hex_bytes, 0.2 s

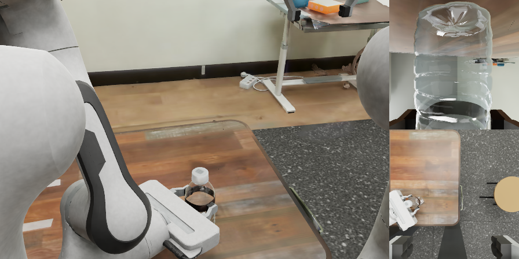R 207 182 667, 1 100 -2, 97 -1 23, 78. L 8 547 620, 74 1 67, -67 0 74, 58. Camera 636, 0 52 85, 100 0 0

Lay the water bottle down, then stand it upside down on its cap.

8008008008008008000007BD7FF7EF835867801590
